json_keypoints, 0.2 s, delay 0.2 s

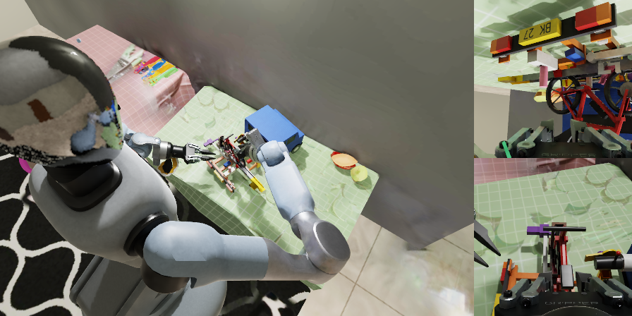R 486 57 161, 16 69 -70, 98 -18 4, 28. L 399 108 148, 68 -67 -30, 70 71 0, 20. Camera -15 -393 1122, 41 36 -84, 67 -75 0
{"right": {"points": [467.2, -26.4, 245.3, 462.8, 61.2, 160.0, 509.6, 52.5, 162.0]}, "left": {"points": [317.8, 188.7, 184.2, 412.9, 122.3, 147.8, 385.0, 94.0, 148.0]}}

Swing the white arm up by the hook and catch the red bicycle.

{"right": {"points": [466.5, -26.0, 247.0, 461.4, 62.1, 162.1, 509.8, 53.2, 164.2]}, "left": {"points": [317.8, 188.7, 184.2, 413.0, 122.3, 147.9, 385.0, 94.0, 148.0]}}
